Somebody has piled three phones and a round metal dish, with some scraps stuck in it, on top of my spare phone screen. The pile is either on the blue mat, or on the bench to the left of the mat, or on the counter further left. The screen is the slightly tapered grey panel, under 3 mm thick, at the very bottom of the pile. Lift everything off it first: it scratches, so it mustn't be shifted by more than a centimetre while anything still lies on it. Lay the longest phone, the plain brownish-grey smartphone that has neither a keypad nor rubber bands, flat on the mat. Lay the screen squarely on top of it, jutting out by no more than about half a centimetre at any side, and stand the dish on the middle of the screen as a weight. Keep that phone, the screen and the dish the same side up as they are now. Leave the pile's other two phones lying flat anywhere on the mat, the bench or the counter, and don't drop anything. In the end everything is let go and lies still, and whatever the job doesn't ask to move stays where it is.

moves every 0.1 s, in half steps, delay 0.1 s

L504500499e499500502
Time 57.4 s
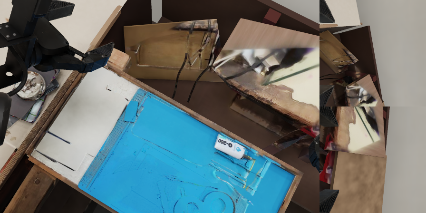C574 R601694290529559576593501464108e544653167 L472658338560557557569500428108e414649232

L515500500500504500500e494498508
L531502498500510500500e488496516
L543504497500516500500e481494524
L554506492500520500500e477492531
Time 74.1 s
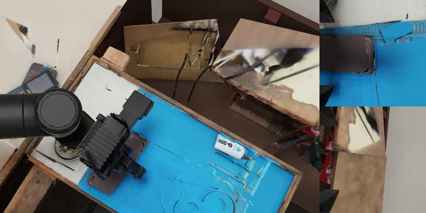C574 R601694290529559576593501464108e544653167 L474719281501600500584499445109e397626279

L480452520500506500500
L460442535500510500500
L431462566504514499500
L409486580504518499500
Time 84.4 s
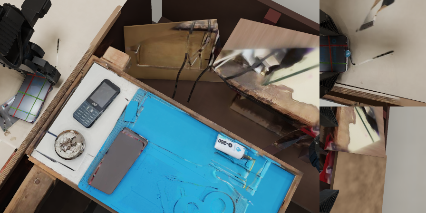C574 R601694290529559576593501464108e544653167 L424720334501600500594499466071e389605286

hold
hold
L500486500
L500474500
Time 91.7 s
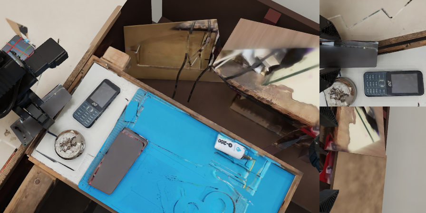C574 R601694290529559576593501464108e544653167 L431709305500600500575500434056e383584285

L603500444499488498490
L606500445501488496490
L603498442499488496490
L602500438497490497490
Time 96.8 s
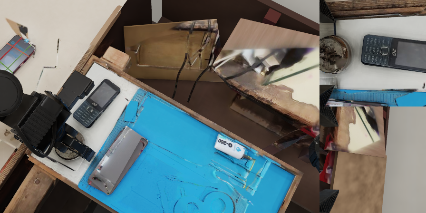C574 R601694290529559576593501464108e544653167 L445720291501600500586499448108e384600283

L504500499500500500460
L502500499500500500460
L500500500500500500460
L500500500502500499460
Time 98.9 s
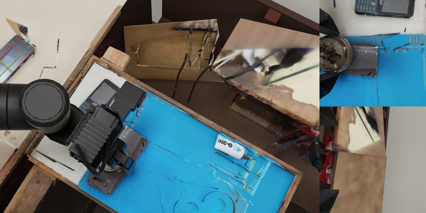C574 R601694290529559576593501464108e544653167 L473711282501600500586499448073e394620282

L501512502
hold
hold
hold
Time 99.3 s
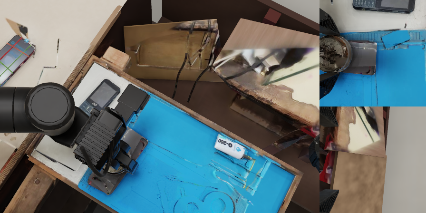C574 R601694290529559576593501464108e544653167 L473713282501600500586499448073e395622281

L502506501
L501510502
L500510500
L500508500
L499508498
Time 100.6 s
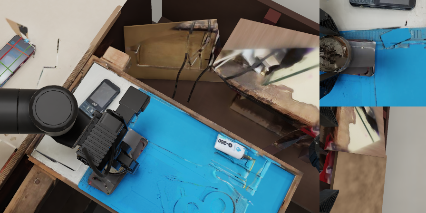C574 R601694290529559576593501464108e544653167 L474717282501600500586499448073e396623281

hold
hold
hold
hold
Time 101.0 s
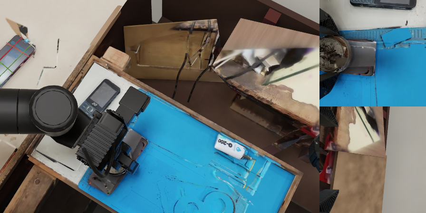C574 R601694290529559576593501464108e544653167 L474717282501600500586499448073e396623281

L500500500500498500536
L500500500500498500536
L498500501500500500532
L498500501500500500516
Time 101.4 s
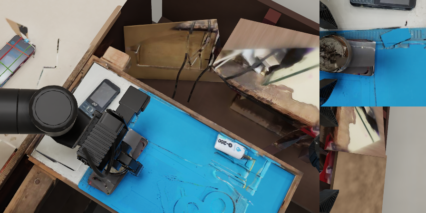C574 R601694290529559576593501464108e544653167 L474717282501600500586499449099e396622281

L499494498
L499486498
L501470502
L501456504
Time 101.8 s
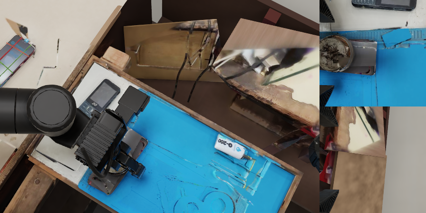C574 R601694290529559576593501464108e544653167 L473715281501600500586499449109e395621282

L502442506
L502434506e490462523
L502442506e494464522
L502452506
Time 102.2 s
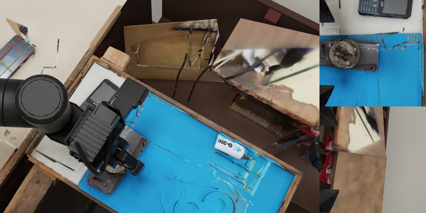C574 R601694290529559576593501464108e544653167 L473703281501600499586499449109e393616284

L501468504
L502478506
L501490504
L501496504
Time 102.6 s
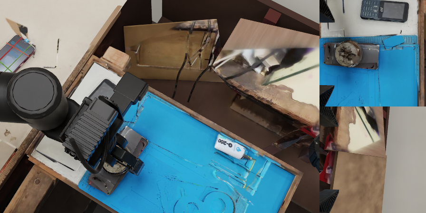C574 R601694290529559576593501464108e544653167 L473697281501600500586499449109e392612286

hold
hold
hold
hold
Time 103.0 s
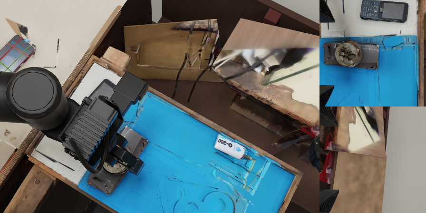C574 R601694290529559576593501464108e544653167 L473697281501600500586499449109e392612286

hold
hold
hold
hold
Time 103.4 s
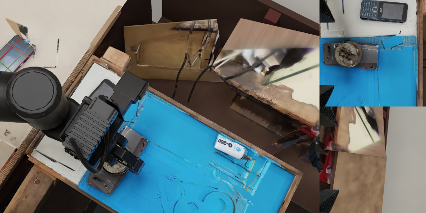C574 R601694290529559576593501464108e544653167 L473697282501600500586499449109e392612286

hold
hold
hold
hold
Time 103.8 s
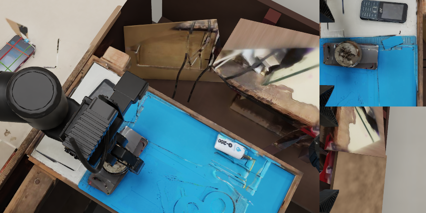C574 R601694290529559576593501464108e544653167 L473697282501600500586499449109e392612286

done
